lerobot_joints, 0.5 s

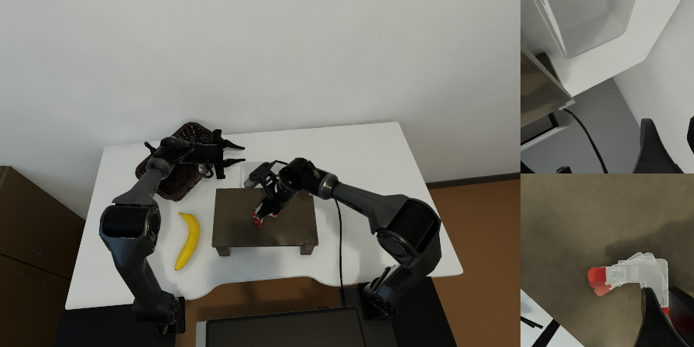R joints 45 96 -70 8 56 -1, 247 -17 146, 8 23 -97, 68 -72 -12, 14. L joints -11 110 -77 -68 59 -48, 410 62 198, 25 -84 -48, 90 2 44, 29. Camera -108 25 924, 52 -2 -85, -7 -100 -2
{"right_j1.pos": 44.6, "right_j2.pos": 96.0, "right_j3.pos": -69.5, "right_j4.pos": 7.6, "right_j5.pos": 56.2, "right_j6.pos": -1.1, "right_grip.pos": 14, "left_j1.pos": -11.3, "left_j2.pos": 110.2, "left_j3.pos": -77.4, "left_j4.pos": -67.5, "left_j5.pos": 58.7, "left_j6.pos": -47.5, "left_grip.pos": 29}

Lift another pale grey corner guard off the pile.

{"right_j1.pos": 35.7, "right_j2.pos": 97.7, "right_j3.pos": -71.0, "right_j4.pos": 25.8, "right_j5.pos": 44.0, "right_j6.pos": 28.5, "right_grip.pos": 0, "left_j1.pos": -11.3, "left_j2.pos": 110.2, "left_j3.pos": -77.4, "left_j4.pos": -67.5, "left_j5.pos": 58.7, "left_j6.pos": -47.5, "left_grip.pos": 30}
